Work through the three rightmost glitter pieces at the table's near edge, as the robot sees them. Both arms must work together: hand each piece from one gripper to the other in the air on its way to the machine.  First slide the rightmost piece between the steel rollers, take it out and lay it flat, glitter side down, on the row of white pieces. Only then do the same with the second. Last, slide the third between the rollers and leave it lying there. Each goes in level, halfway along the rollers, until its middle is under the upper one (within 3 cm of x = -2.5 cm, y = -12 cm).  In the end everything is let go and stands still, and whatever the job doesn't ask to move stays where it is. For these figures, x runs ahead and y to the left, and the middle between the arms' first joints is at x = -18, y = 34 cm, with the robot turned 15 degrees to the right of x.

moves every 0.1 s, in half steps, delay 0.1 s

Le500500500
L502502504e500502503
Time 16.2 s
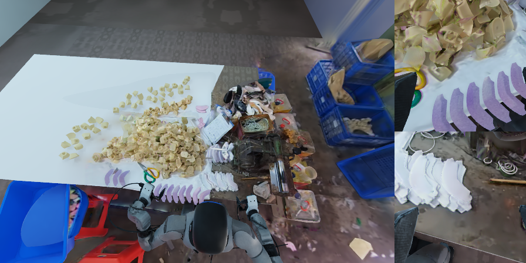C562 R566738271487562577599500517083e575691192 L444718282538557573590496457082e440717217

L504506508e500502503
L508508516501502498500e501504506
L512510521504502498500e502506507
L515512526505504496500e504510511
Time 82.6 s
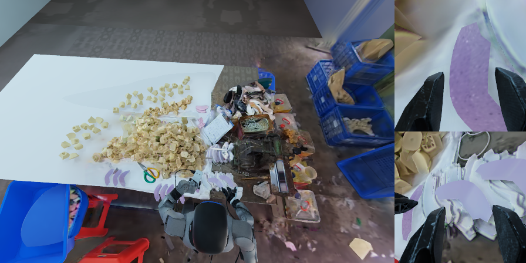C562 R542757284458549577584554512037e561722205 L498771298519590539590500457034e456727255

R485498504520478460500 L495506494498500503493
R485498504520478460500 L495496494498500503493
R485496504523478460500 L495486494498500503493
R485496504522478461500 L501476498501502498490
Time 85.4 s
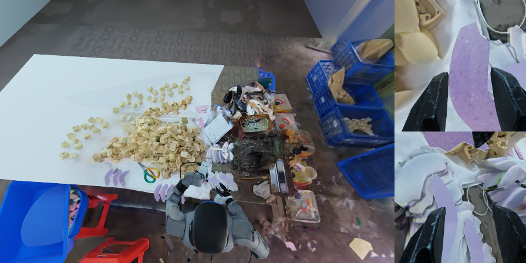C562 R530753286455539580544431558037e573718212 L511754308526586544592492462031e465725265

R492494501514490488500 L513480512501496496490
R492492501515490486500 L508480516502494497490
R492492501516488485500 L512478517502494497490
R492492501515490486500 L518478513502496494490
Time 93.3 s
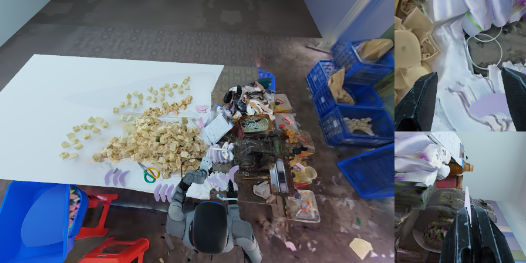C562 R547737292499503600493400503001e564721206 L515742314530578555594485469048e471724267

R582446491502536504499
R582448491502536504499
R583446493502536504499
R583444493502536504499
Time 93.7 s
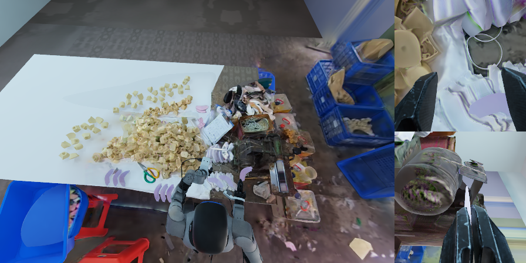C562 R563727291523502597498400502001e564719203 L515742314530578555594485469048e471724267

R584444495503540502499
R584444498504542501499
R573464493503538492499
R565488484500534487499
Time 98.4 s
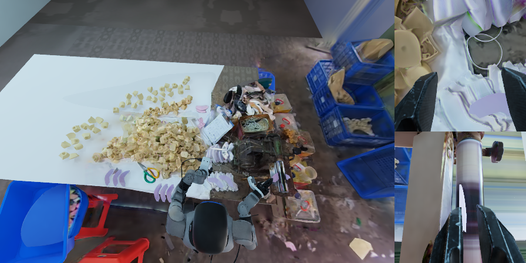C562 R603715290577493563490400500012e564726218 L515742314530578555594485469048e471724267

R491514506495498506540
R492518504494496508540
R494528505492496511528
R495534504490496513509
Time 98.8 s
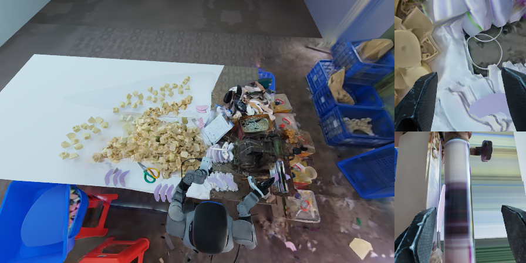C562 R602712290577487563487401496056e564726219 L515742314530578555594485469048e471724267

R496540505488498513500
R498540503488498513500
R500532500492500511500
R502528497493502510500
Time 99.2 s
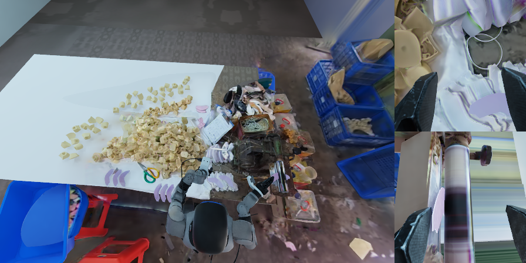C562 R601713291575488565487401497060e563726218 L515742314530578555594485469048e471724267

R485526484493502510510
R469522474492502507510
R464488481504498495505
R468480486505494496505
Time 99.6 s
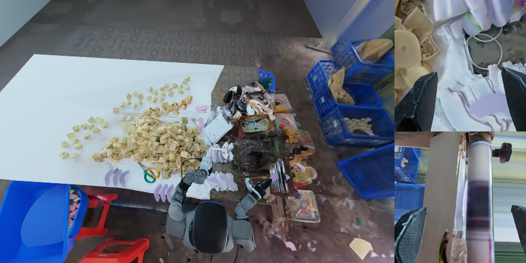C562 R599719288577498564494400503069e561727216 L515742314530578555594485469048e471724267

R472478487505490496505
R472478487505488496500
R478480493505490496500
R481468496505490504500e516490489
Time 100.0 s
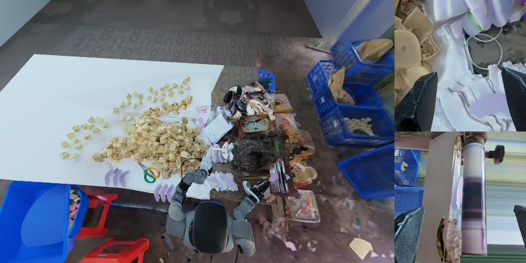C562 R595717285575497566494400503073e560726212 L515742314530578555594485469048e471724267

R481458496504488508500e522488491
R486466495504492508500
R492480497505496504500
R496488499
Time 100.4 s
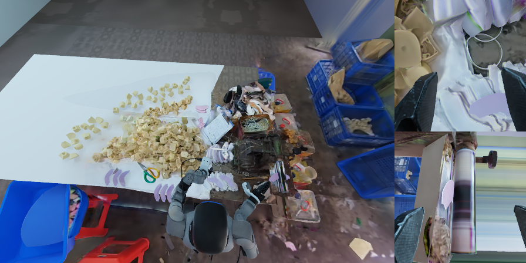C562 R593713284571500570499400502074e563724210 L515742314530578555594485469048e471724267

R497490500
R497492500
R497492500
R497492500
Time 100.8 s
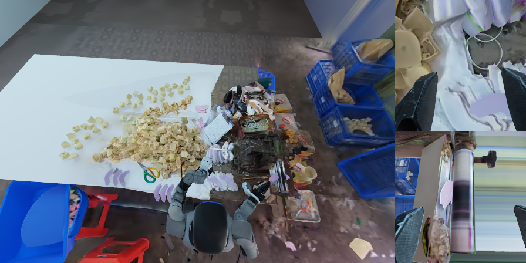C562 R593713284571500570499400501074e563724210 L515742314530578555594485469048e471724267

R497496500
hold
hold
hold
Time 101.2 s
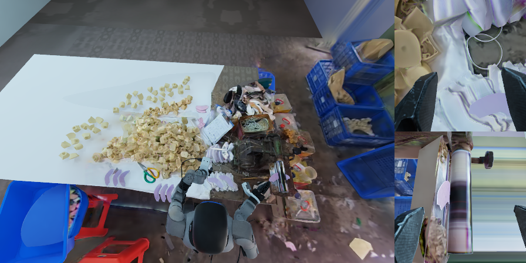C562 R592712284571499570498400500074e563724210 L515742315530578555594485469048e471724267

hold
hold
hold
hold
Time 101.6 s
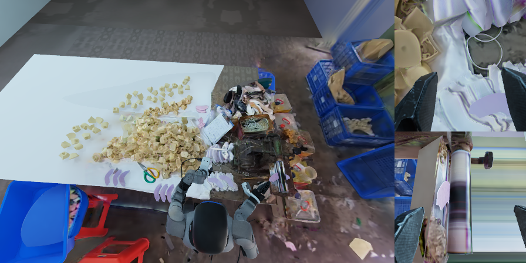C562 R592712284571499571498400500074e563724210 L515742315530578555594485469048e471724267

hold
hold
hold
hold
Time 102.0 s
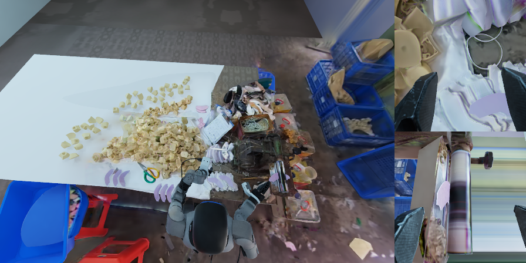C562 R592712284571499571498400500074e563724210 L515742315530578555594485469048e471724267

hold
hold
hold
hold
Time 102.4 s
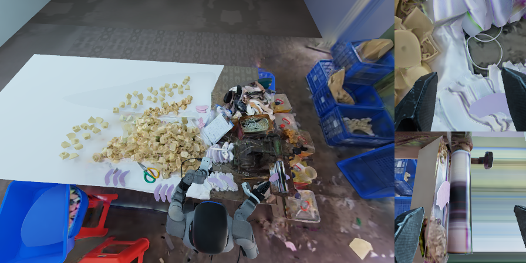C562 R592712284571499571498400500074e563724210 L515742314530578555594485469048e471724267

done
